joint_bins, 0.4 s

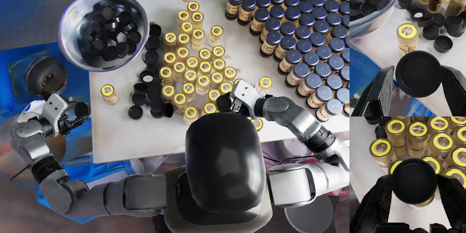R joints -20 -57 15 -36 49 51 22, 246 -67 116, 38 70 -60, 87 -50 -3, 46. L joints -4 66 21 32 -26 3 -84, 248 328 123, 56 -60 -57, -72 -69 2, 46. Camera -40 78 949, 29 -1 -96, -5 -100 -1

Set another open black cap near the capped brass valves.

178 109 71 111 162 145 106 103 128 128 128 128 128 128 128 103
